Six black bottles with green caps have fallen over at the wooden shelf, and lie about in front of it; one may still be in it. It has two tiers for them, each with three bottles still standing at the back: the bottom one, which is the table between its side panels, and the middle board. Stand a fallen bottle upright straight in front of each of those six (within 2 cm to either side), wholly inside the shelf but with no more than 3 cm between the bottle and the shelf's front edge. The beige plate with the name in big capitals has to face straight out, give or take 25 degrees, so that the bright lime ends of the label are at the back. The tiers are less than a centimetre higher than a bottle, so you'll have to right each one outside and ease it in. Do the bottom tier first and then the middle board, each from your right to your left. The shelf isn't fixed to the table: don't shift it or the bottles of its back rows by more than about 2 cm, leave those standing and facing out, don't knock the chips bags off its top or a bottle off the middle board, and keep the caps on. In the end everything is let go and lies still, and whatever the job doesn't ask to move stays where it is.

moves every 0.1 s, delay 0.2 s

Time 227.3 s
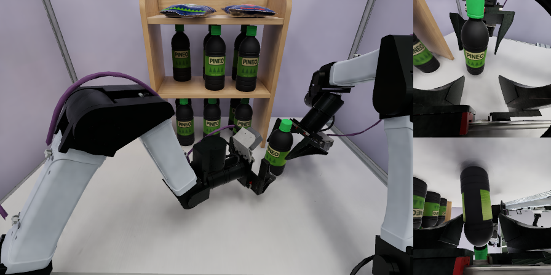C532 R553592375448584485530502405087 L542597367587504549549500413087

R503501502
R501499503
R500498503
R499498504
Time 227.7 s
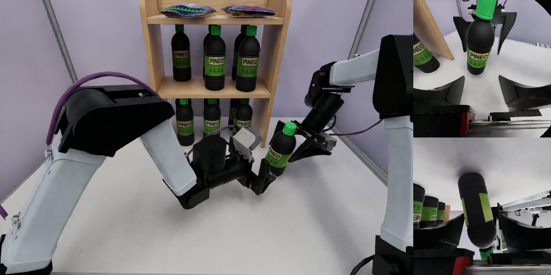C532 R555593374452586483531499405087 L542597367587504549549500413087

R499498503
R498498503
R499498503
R499499503
R499499503
R499499503
R499500503501500500500
R500500502499500500500
R499500504
R498499507
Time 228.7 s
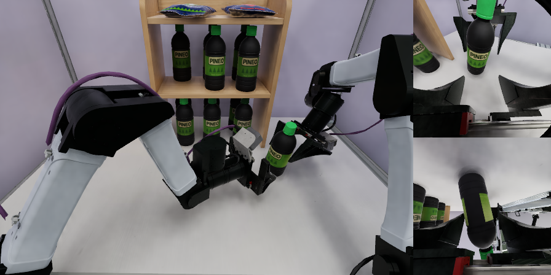C532 R555593374453587484531499405087 L542597367587504549549500413087

R498500510
R497503510496501500500
R497507509494501500500
R496511506493500501500
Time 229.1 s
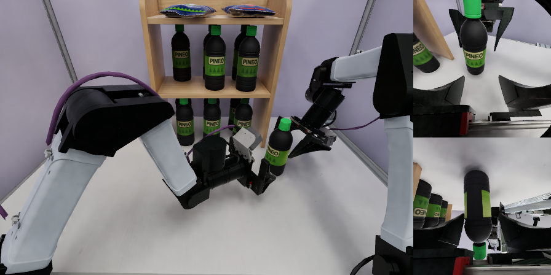C532 R555591378453588488531503405087 L542597367587504549549500413087

R496511504493500501500
R496511503494500501500
R496510501495500500500
R496509499495500500500
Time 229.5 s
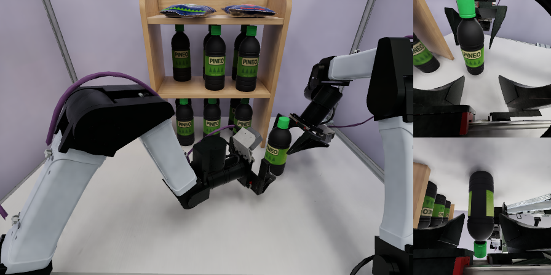C532 R556591381453588488530503405087 L542597367587504549549500413087

R500503497494500500500
R504497497493499500500
R520486499496500496500
R535479500499500493500
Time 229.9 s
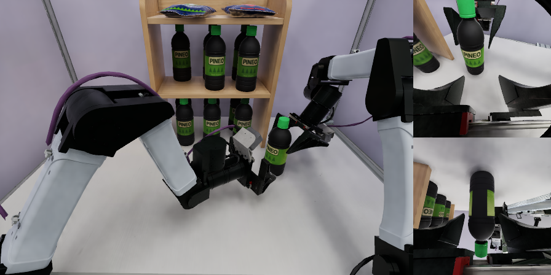C532 R556590381453588488531503405087 L542597367587504549549500413087

R546484498502501491500
R553491498505502491500
R553496497507501491500
R537496497506499493500
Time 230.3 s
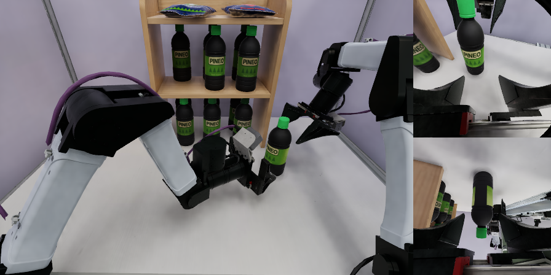C532 R564583383459591492529505404087 L542597367587504549549500413087

R534491494509499494500
R534489492511500493500
R539486490513501493500
R542476482519504492500
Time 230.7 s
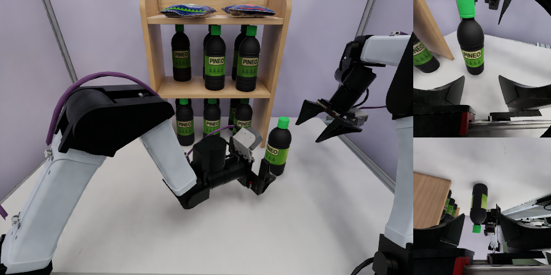C532 R576580382465594499527509404087 L542597367587504549549500413087

R539469475523505491500
R523466463524505492500
R511463461525505492500
R504477475519503494500
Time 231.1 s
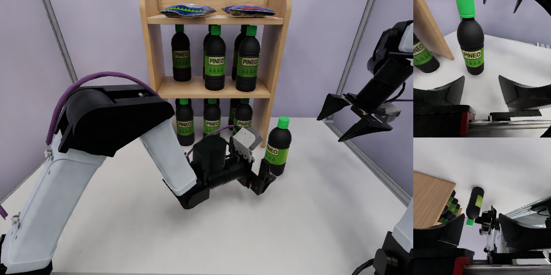C532 R587572374471595515522522405087 L542597367587504549549500413087

R502490489513501497500
R503502502508500499500
R503510505504500501500
R502508505503500501500
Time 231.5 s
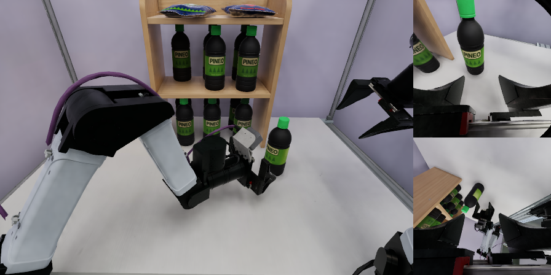C532 R587561362480592535520539410087 L542597367587504549549500413087

R502503506504499501500
R502501507504499501500
R502504507503499501500
R502505507
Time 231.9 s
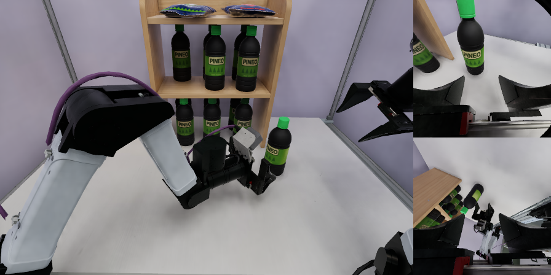C532 R588562361480591536520539410087 L542597367587504549549500413087

R502505507
R502504506
R501503505
R501503503
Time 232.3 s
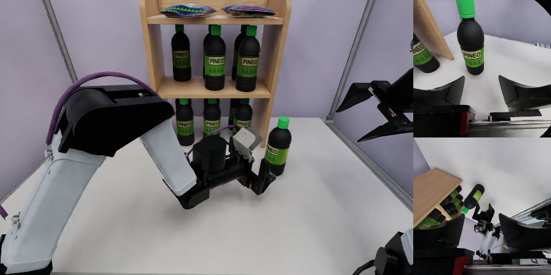C532 R588563362480591537519541411087 L542597367587504549549500413087

R500503501
R500503500
R500503500
R500503500
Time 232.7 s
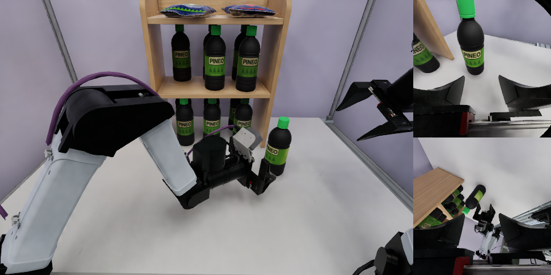C532 R588562363479590539520543412087 L542597367587504549549500413087

R500502500
hold
hold
hold
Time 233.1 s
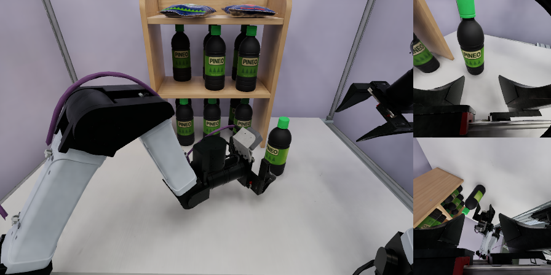C532 R588563363479590538520542412087 L542597367587504549549500413087

L505498505502501497500
L510497511505502493500
L518501523506502490500
L524506533506502488500
L525508537505502488500
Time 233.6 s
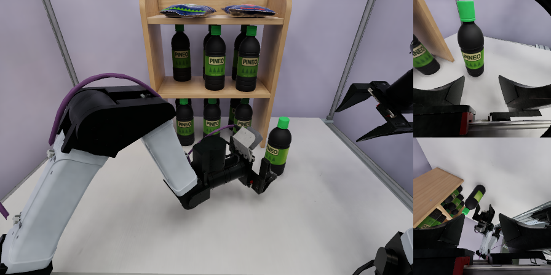C532 R588563363479590538520542412087 L544597368587500549549501413087

L529503532503501491500
L533498526502501495500
L529492517502501497500
L523495510
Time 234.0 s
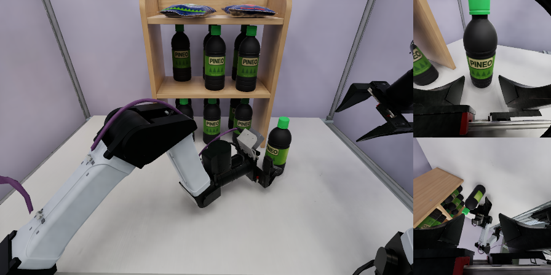C532 R588563363479590538520542412087 L551600379587489549549500413087

L514508503
L509517500496501504500
L507519499496501504500
L506517498497501503500
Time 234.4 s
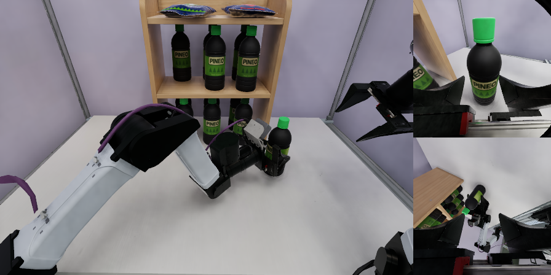C532 R588563363479590538520542412087 L556593384586483548549501413087

L506514498497501503460
L506512498497501502460
L505511499498501502460
L503511500498500502460
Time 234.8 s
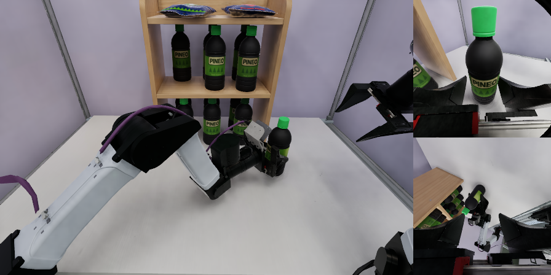C532 R588563363479590538520542411087 L557595383586484548549501413071

L501510499498500502460
L500510498498500503460
L500510498498500503490
L500510498498500503490
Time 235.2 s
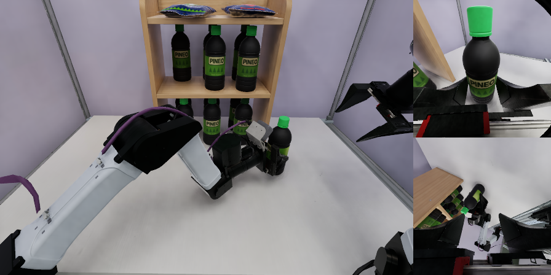C532 R588563363479590538520542411087 L558595384586484548548501412066

L500502499499500501490
L500493500501499499490
L499473501504498495490
L498452503507497491490
L489436506509491490490
L480421508510485489490
L480422507510486489490
L483423508511488488490
L488423509513492486490
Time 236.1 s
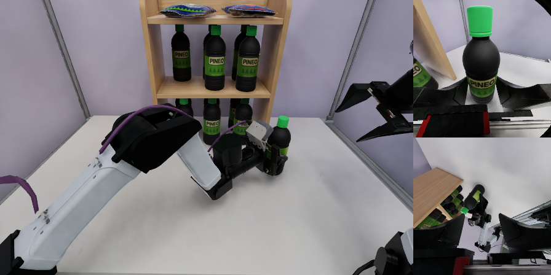C532 R588563363479590538520542411087 L556595384584486552553500415066

L490423507514494485490
L491423507514495485490
L492423506514496485490
L493423504514496485490
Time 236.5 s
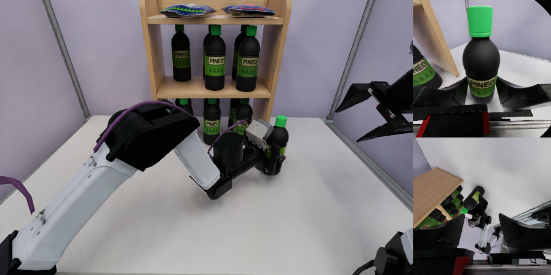C532 R588563363479590538520542411087 L555595384582489556557500417066

L495424502514498485490
L497426500514499484490
L485426501513495484490
L471432503511490486490
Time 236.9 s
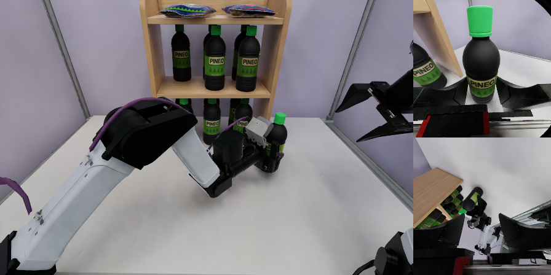C532 R588563363479590538520542411087 L554592385580488559560503420066

L461444504509486488490
L455455507507484491490
L452463510506483493490
L450469512505483494490
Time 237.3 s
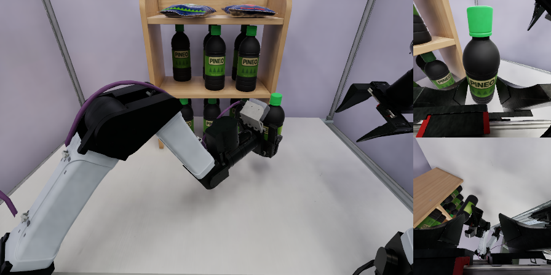C532 R588563363479590538520542411087 L548576385574479564566504425066

L449469513504483494490
L449467512504483494490
L451467510504484494490
L452467509505484495490
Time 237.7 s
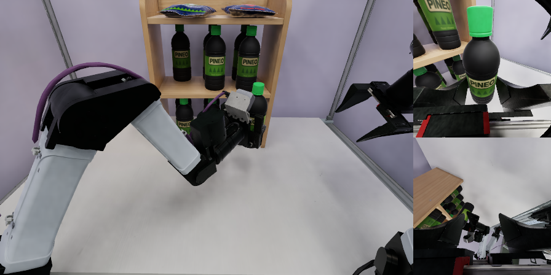C532 R588563363479590538520542411087 L534570388563479575577505437066

L453471508504484496490
L454477508503484497490
L454480508502484498490
L455482509501484499490
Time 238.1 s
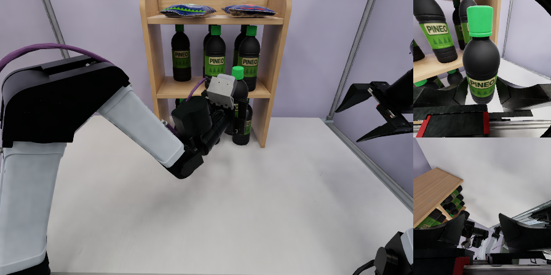C532 R588563363479590538520542411087 L520560390549475584587504451066

L455484509501484499490
L456484509500485499490
L456485509500485500490
L457487509500485500490
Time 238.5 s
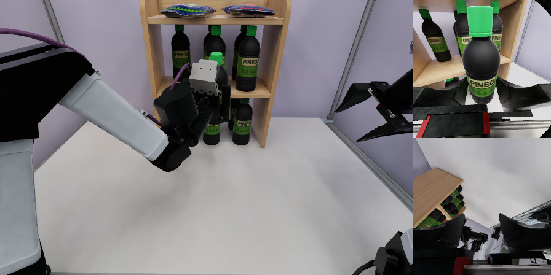C532 R588563363479590538520542411087 L506552391533473591594503467066

L471495507500490501490
L466491507500487500490
L460488508499484501490
L461487508499483500490
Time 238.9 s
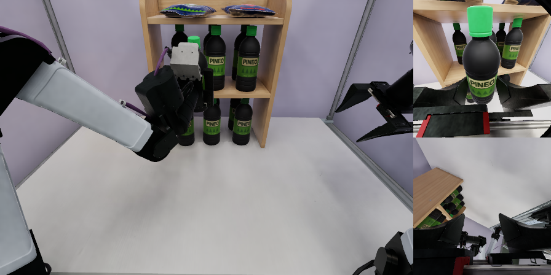C532 R588563363479590538520542411087 L492543393517471594598501482066

L463485509501482498490
L480492511501489498490
L495500514500495500490
L505500516
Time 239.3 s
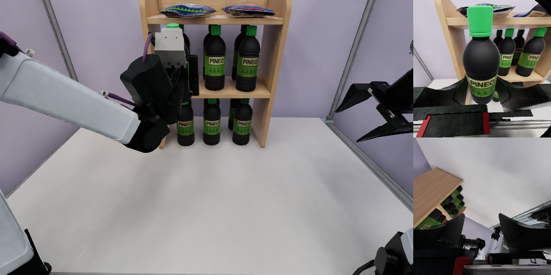C532 R588563363479590538520542411087 L480537394500471596600500500066

L508500517
L510504515501503501490
L512508514500504502490
L513511513500504502490
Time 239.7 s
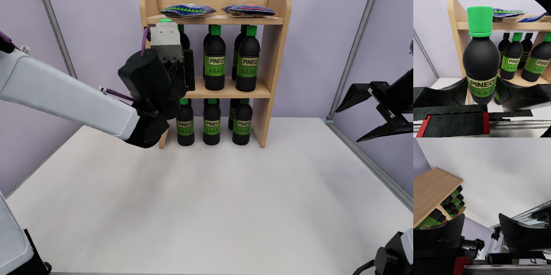C532 R588563363479590538520542411087 L477535395494470595600498506066

L513511513500504502490
L513511513500504502490
L514511512500504502490
L513510512500504502490
L512509508500504502490
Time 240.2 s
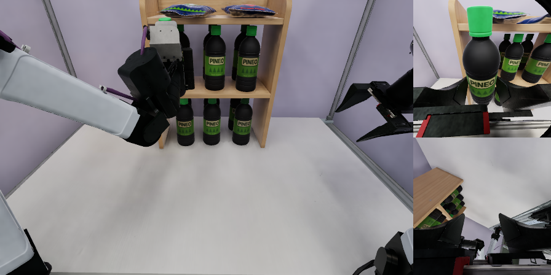C532 R588563363479590538520542411087 L476535396493470595600498506066

L509504504501504501490
L505498501502503500490
L501494499
L499495499
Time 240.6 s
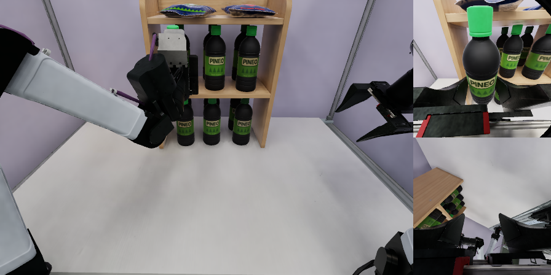C532 R588563363479590538520542411087 L480539398497471596600501503066

L498496499
L498498499
L498499500
hold
